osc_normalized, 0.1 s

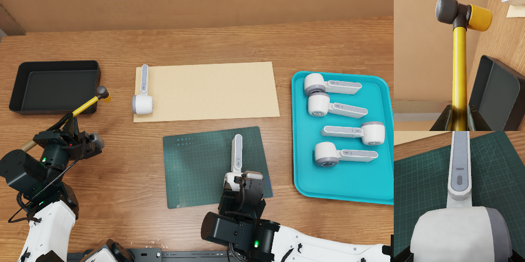R 187 -52 60, 77 2 -64, -11 -98 -17, 51. L 337 359 182, 97 -8 -21, -23 -18 -96, 13. Camera 65 39 801, 35 2 -94, -1 -100 -2

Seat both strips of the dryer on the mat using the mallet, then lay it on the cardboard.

[0.004, -0.001, -0.002, -0.005, 0.002, 0.001, 0.13, -0.001, -0.005, -0.005, 0.000, 0.000, 0.000, 1.00]
